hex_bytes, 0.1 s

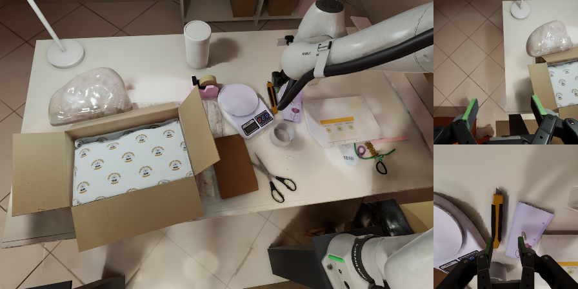R 310 730 545, 0 100 0, 98 0 21, 48. L -587 397 152, -8 87 48, 99 0 17, 91. Camera 809, 7 92 39, 100 -8 0

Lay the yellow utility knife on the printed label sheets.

8137DF8028007F382E789800800800800800800004
